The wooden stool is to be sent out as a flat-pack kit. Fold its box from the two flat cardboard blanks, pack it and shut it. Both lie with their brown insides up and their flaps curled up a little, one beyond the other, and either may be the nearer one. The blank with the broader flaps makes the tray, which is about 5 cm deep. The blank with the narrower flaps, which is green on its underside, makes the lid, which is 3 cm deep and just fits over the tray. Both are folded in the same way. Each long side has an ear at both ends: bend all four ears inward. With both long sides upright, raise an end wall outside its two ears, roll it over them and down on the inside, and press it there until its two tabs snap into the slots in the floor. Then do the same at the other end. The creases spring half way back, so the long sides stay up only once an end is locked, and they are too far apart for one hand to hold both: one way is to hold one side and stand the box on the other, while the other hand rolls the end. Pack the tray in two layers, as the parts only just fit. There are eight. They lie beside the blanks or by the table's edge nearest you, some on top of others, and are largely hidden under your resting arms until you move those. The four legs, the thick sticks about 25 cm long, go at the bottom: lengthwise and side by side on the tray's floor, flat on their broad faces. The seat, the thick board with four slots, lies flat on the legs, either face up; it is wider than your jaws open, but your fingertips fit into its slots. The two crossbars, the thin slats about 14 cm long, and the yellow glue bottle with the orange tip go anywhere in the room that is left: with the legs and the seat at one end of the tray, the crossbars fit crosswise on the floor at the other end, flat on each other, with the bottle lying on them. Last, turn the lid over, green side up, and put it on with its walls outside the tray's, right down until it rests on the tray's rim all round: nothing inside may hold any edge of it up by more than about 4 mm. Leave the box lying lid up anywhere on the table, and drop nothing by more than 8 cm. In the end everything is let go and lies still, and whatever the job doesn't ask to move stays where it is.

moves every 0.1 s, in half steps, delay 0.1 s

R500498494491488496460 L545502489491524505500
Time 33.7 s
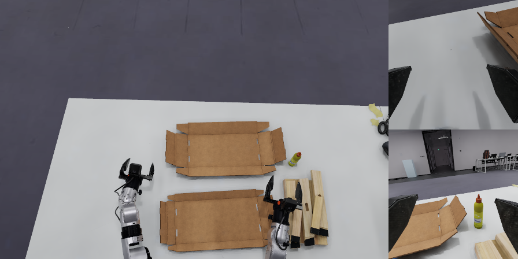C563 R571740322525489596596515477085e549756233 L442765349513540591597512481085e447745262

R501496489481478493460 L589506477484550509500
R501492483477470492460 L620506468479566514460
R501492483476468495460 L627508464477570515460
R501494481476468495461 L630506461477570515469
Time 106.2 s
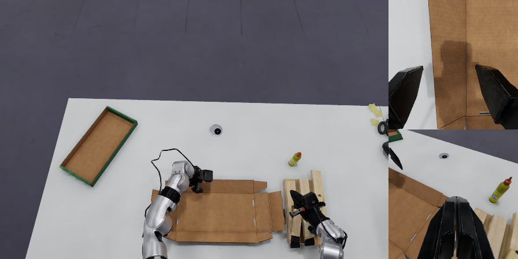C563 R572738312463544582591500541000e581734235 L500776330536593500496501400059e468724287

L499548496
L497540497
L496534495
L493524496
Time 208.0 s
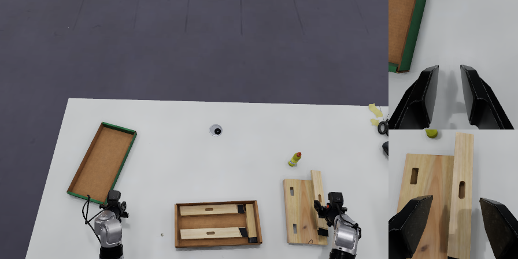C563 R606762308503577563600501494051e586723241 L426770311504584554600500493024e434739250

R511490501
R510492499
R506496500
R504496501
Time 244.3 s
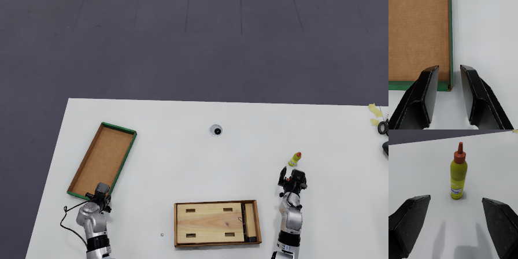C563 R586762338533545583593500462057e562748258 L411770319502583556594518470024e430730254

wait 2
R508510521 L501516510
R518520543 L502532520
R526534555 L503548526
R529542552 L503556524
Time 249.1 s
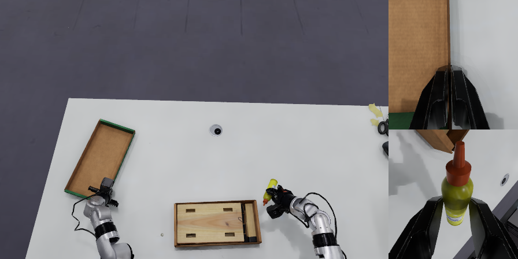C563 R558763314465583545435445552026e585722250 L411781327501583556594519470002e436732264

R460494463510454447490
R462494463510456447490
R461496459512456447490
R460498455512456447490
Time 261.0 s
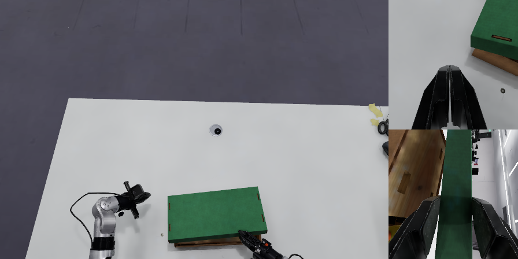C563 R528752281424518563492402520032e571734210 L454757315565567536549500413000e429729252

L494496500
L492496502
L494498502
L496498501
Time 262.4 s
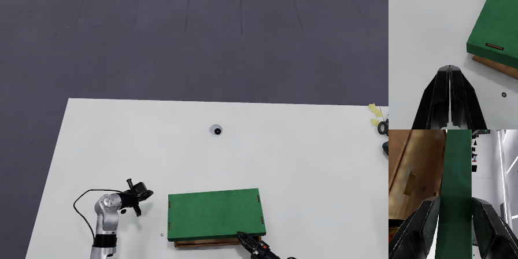C563 R528757280427517566492402517032e567736209 L459757318565568534546501411000e431729256

R507520490 L560536514492512515500
R514512484 L558536515492512515500
R519508480 L559538510492512515500
R522506481 L557538509492514515500
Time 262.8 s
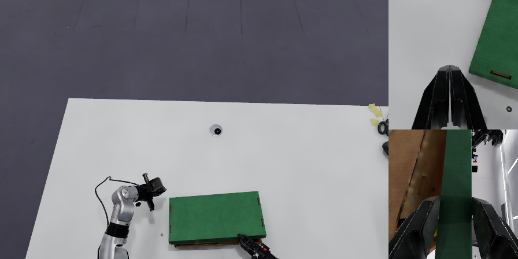C563 R529759278426517565493402518032e567736208 L470761321562574526538501408000e435731263

R516504489 L555542503492512515500
R511506495 L554546499494512514500
R507516496498502501490 L553548495494512514500
R507524494497504505490 L553546495496514516500
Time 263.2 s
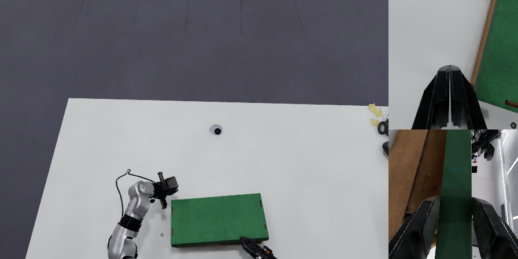C563 R531759277426517565493402517032e566736207 L480768321559579519531499405000e440733268

R505530490498506507490 L532532489497508511500
R505532488500504506490 L515520479498504509500
R504528493501504504490 L506508477
R503524495502502501490 L508502477
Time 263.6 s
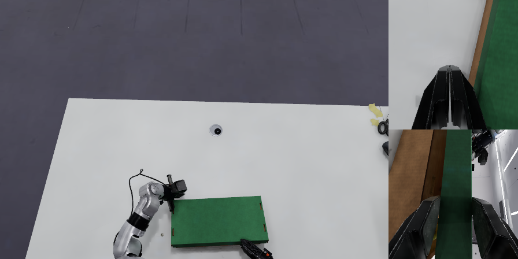C563 R531762276427512567499401516032e565737207 L483772318555582515528499404000e442735269

R503518495 L506500484
R503514497 L508500485
R504506499498500499514 L507502490
R504502499498500499508 L508502491
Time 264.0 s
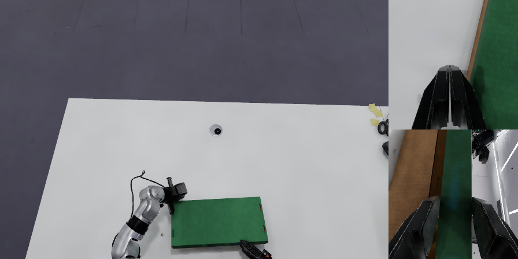C563 R531764276427511567499401515033e564738208 L483772317554582517529501404000e441735268

R504500499498502499506 L507502494
L507500496
R508498485 L508500498
R515498471 L506500498
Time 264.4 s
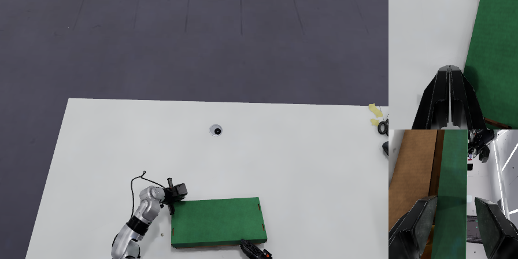C563 R531763275427511568500401516040e564737207 L484772316555582516528500404000e441735268

R529496456 L503502495
R540496451 L503502489
R569490466 L501500489
R593486484 L500500492
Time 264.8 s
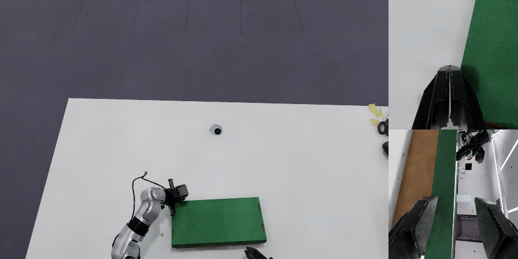C563 R537761268427510567500401515040e567731205 L484772315555582516527501404000e441735267

R605476505 L498502494
R607470519 L499502496
R605462532 L499502496
R603460539498506501500 L499502496
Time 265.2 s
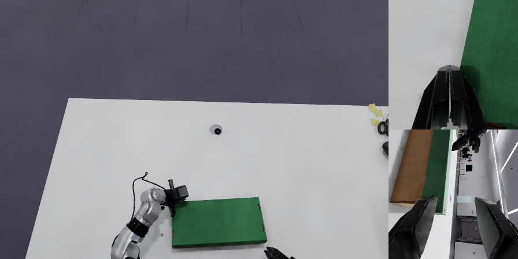C563 R554756271426511566499401515040e576725212 L484772315555582516527501404000e440735267

R602458544498506501500 L499502496
R602458544498506501500
R569480522496506499500
R537500504493506498500
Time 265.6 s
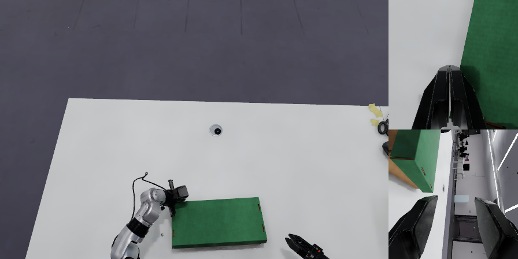C563 R569748279426509567500401514040e583721222 L484772315555582516527501404000e440736267

R513506496495504497500
R510504499495504497500
R510504499
R511502501
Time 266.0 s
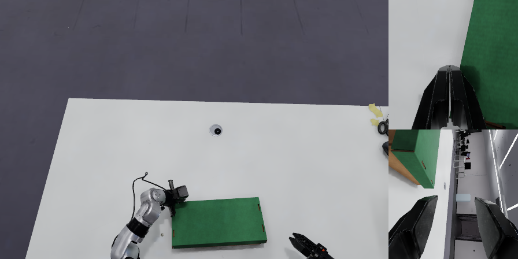C563 R570748278426510567501401516040e584721223 L484772315555582516527501404000e440736267

R509500502
R504500501
hold
hold
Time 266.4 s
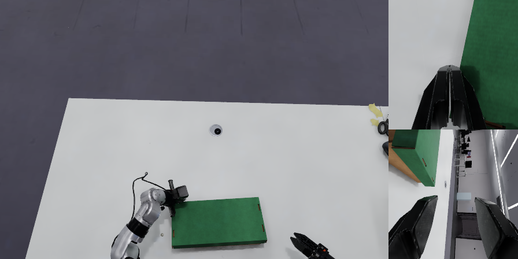C563 R571748278427511568500401516040e584720223 L484772315555582516527501404000e440736267

hold
hold
L524498510
L545496520500498500500
L583496522
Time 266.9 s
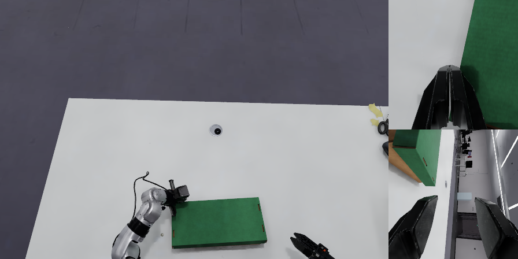C563 R571749278427511568500401516040e584720223 L488772315556582514527498404000e444736269

L606496522
L618498518505498503500
L613500518505496503500
L587500513505496505500
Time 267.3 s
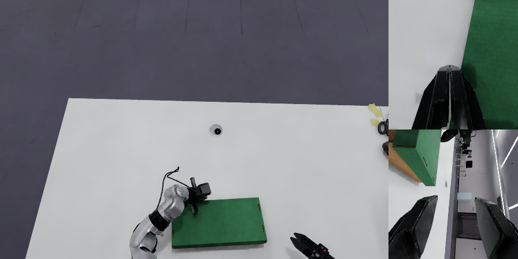C563 R571748278427511568500401516040e584720223 L509772316557581513527497404000e456738276

L562500507507496504500
L530498504507498504500
L515492502509500502500
L506490498507502502500
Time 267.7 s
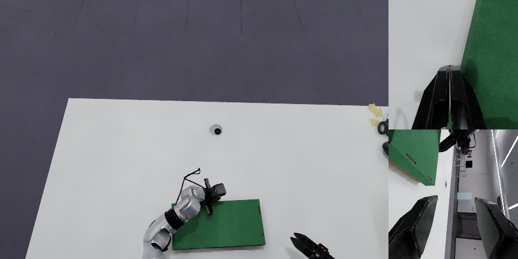C563 R571748278427511568500401516040e584720223 L516773315555582515530497405000e463739278

L509490493506502500500
L509492495
L511492495
L510494497
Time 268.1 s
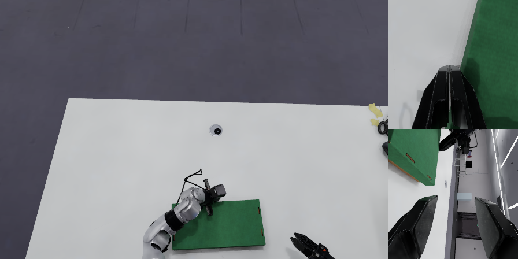C563 R571748278427511568500401516040e584720223 L516773315554582517530499405000e463740277

L510494497
L510494497
L510494497
L508494500
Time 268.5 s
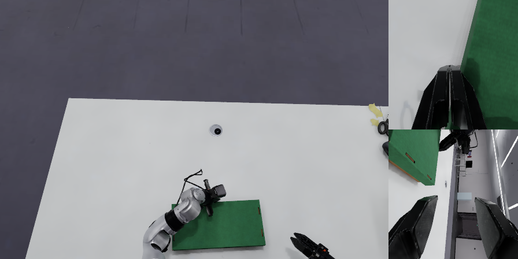C563 R571748278427511568500401516040e584720223 L516773315554583517530500405000e463740277

L506496500
L506496500
L504496501
L504496501
L502496501
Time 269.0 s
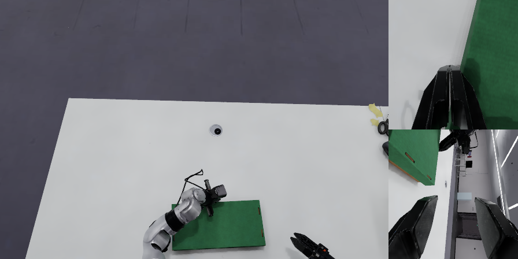C563 R571748278427511568500401516040e584720223 L516773315554582517529500404000e463739278

hold
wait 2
L476466519
L452430537
L423416537502498499540
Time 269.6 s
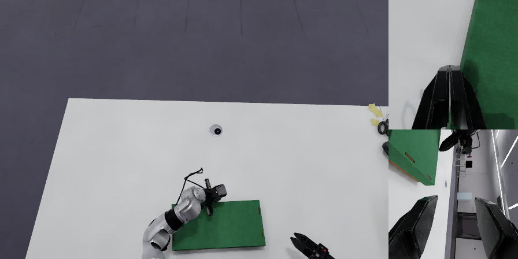C563 R571748278427511568500401516040e584720223 L514767317554582516527501404000e460736279

L407424524499498498540
L395442511499500496531
L391450510501502496511
L384460510
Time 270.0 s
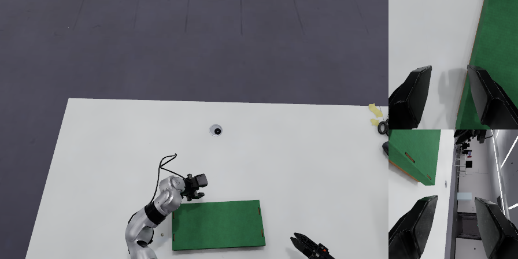C563 R571748278427511568500401516040e584720223 L495757320553583516528500404041e448728278

L382466511
L379470512
L377468512
L373468513
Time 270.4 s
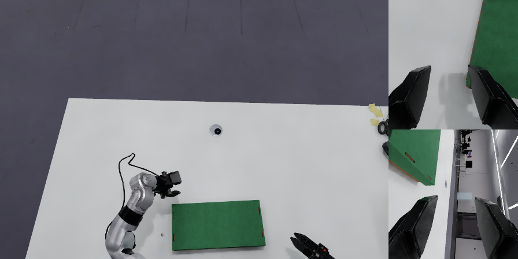C563 R571748278427511568500401516040e584720223 L474752321554583515527500404041e438722272

L371470514e471454479
L413478510e482464488
L457490504
L490498501
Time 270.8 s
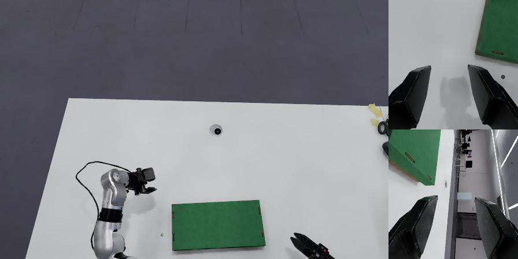C563 R571748278427511568500401516040e584720223 L459749323555582515526500403041e434717270

L490496503
L488496503500494500500
L488496503500494500500
L490496503
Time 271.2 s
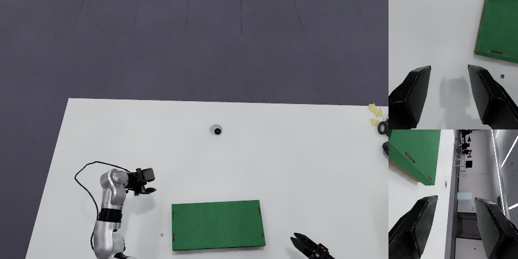C563 R571748278427511568500401516040e584720223 L458749323555582515527500404041e434717269

L494496502
L499496502
hold
hold
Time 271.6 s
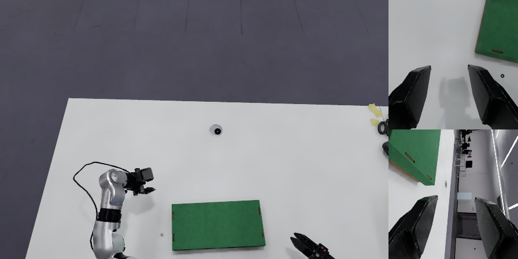C563 R571748278427511568500401516040e584720223 L457748323555582516528500404041e434717269

hold
hold
hold
hold
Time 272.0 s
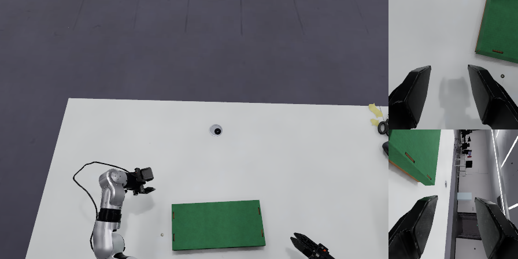C563 R571748278427511568500401516040e584720223 L457748323555582516528500404041e434716269

hold
hold
hold
hold
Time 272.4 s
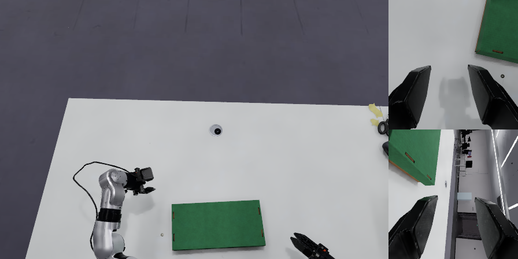C563 R571748278427511568500401516040e584720223 L457748323555582516528500404041e434716269

hold
hold
hold
hold
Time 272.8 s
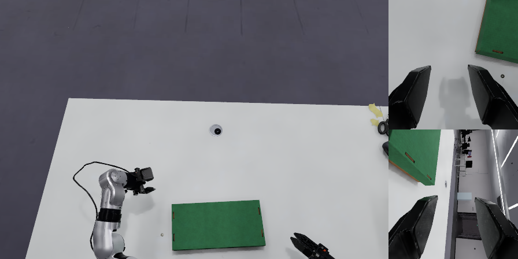C563 R571748278427511568500401516040e584720223 L457748323555582516528500404041e434716269

done
